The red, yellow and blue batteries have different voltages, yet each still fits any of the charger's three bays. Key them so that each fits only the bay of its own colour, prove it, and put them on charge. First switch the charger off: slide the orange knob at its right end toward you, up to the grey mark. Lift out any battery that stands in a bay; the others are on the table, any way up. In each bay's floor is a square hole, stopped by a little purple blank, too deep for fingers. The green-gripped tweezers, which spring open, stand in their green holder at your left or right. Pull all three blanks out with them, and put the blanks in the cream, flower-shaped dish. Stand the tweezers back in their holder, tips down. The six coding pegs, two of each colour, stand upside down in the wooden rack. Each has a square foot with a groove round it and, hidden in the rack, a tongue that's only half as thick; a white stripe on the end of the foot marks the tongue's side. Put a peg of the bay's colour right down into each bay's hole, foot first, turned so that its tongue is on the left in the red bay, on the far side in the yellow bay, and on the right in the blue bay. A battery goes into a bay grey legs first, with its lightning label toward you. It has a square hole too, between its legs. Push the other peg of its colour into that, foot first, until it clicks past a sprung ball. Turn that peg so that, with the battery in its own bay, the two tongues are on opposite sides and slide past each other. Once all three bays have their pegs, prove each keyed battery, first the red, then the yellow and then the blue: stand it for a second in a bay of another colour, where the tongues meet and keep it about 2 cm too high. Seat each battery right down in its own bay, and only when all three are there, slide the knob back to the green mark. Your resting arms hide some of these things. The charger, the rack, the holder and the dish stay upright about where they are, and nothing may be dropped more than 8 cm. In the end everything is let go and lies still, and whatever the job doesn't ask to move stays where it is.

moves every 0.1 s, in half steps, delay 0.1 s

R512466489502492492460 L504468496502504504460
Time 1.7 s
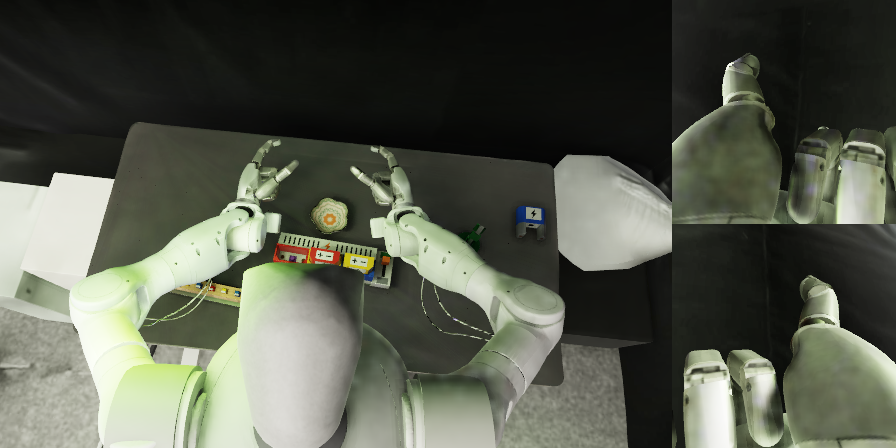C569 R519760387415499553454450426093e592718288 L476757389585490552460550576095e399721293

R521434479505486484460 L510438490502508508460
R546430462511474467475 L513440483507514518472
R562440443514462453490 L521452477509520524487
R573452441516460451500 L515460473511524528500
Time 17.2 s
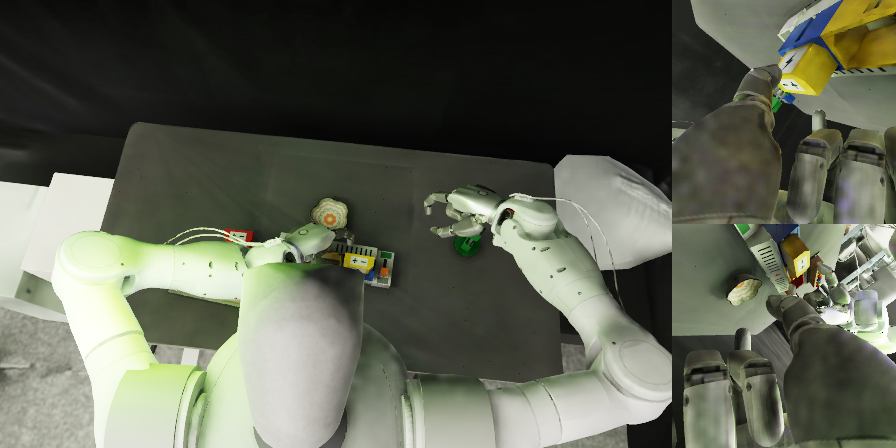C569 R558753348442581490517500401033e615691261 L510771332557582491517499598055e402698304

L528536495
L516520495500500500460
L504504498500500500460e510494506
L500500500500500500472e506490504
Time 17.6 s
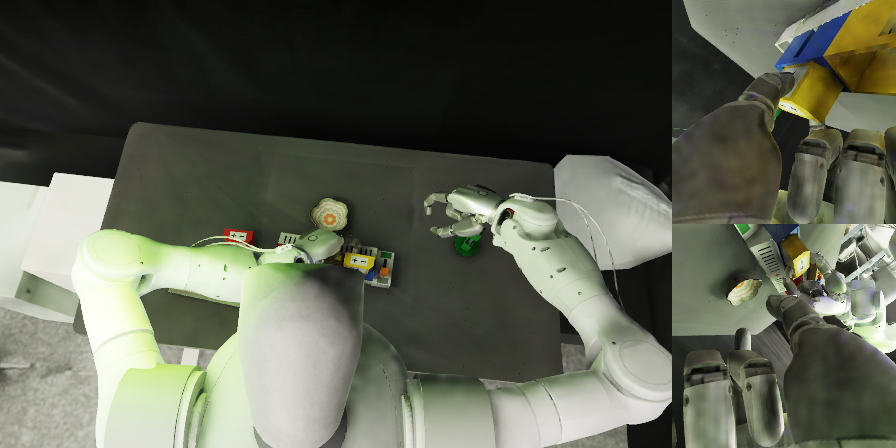C569 R558753348442581490517500401033e615691261 L514776331557582491517499598030e407702306

L500500500500502500473
L500500500500500500473
hold
hold
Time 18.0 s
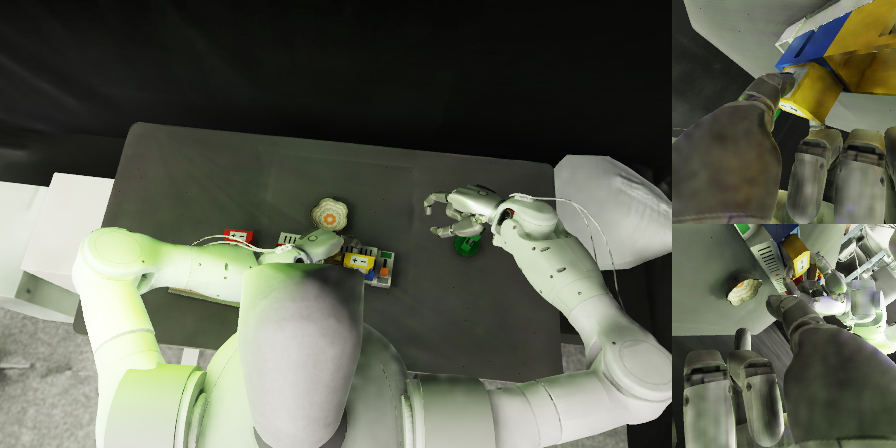C569 R558753348442581490517500401033e615691261 L514776331557582491517499598030e407700306

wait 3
L500474500
L500448500
L500440502
L498440502
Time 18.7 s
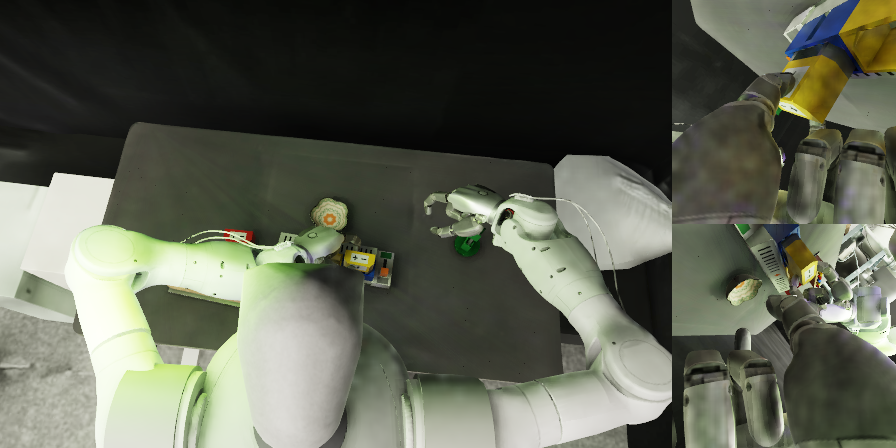C569 R558753348442581490517500401033e615691261 L514769331557582491517499598030e405697306

L462458536e471456487
L427474571e455460476
L418488582500496500490
L417498580
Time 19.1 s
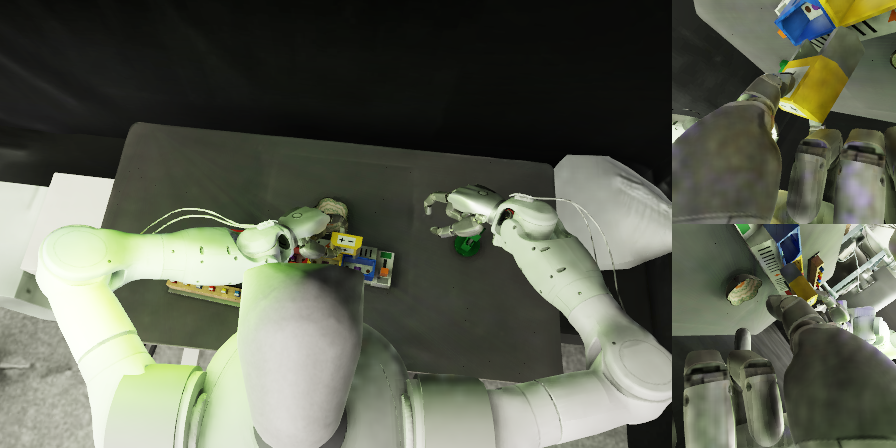C569 R558753348442581490517500401033e615691261 L504761341557582491517499599030e399690302

L417510578500496500490
L417520580
L419528578
L419530576500496500490
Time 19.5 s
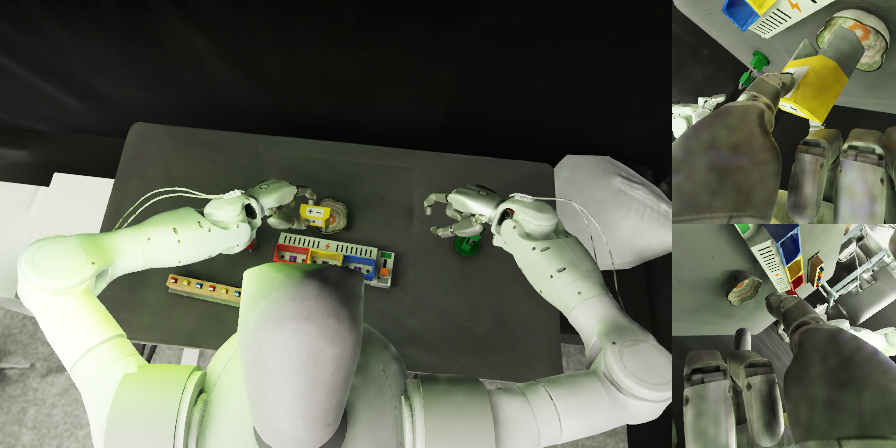C569 R558753348442581490517500401033e615691261 L486764359557582492515499599030e393690299

L419532576
L421532576498498500490
L429532569
L435536565500498498490
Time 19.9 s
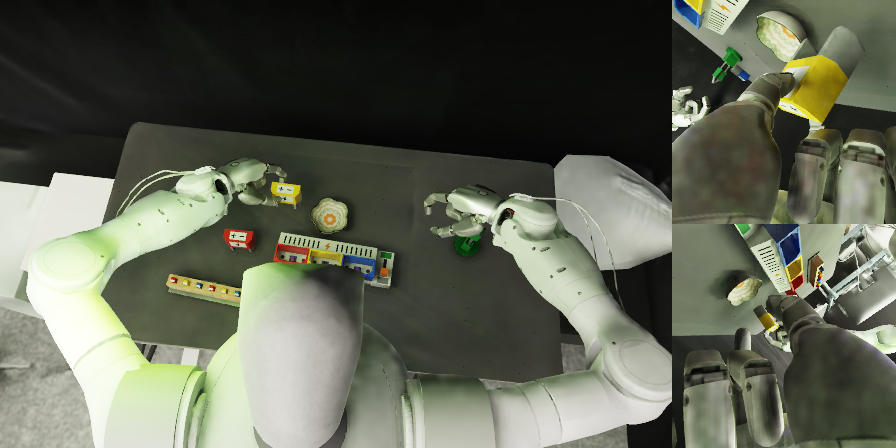C569 R558753348442581490517500401033e615691261 L467772376557582493512500599030e395695299

L458546542
L481552521
L494540508
L502526500
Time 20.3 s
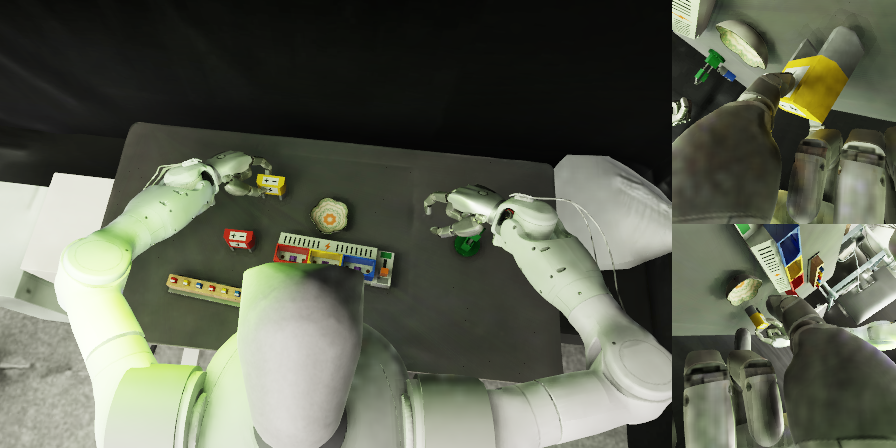C569 R558753348442581490517500401033e615691261 L459781384557582494512500599030e401702302

L502512500
hold
hold
hold
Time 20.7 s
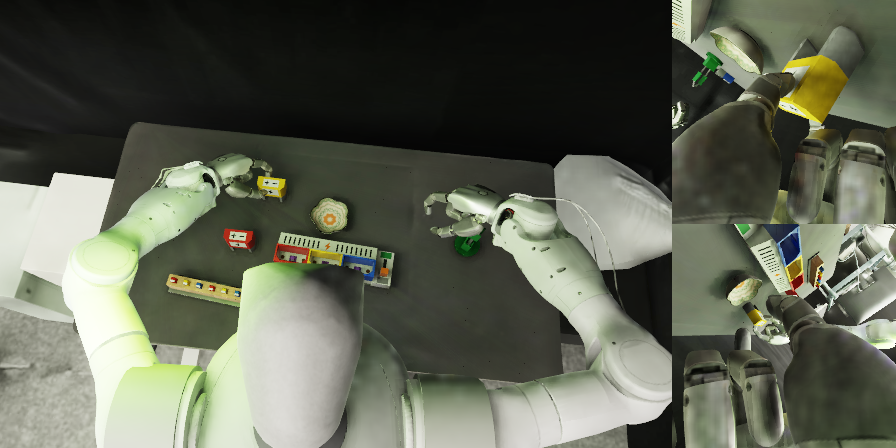C569 R558753348442581490517500401033e615691261 L459784384557582494512500599030e402704303

hold
L502500500500500500530
L502500500500500500530
L500500500500498500522
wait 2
